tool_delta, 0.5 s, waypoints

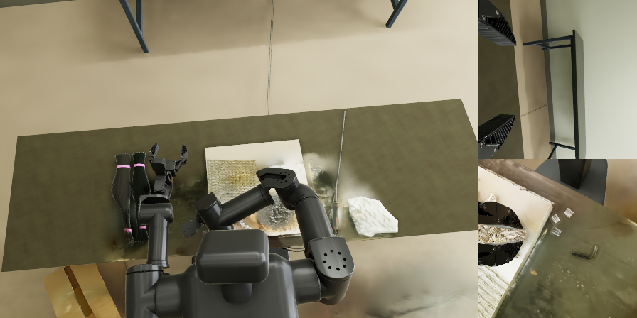R -119 1365 177, 0 100 0, -54 0 84, 20. L -316 1273 499, 3 28 96, 100 2 -4, 105. Camera 1411, -1 95 32, 100 2 0

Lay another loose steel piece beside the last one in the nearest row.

R501499502500500500499
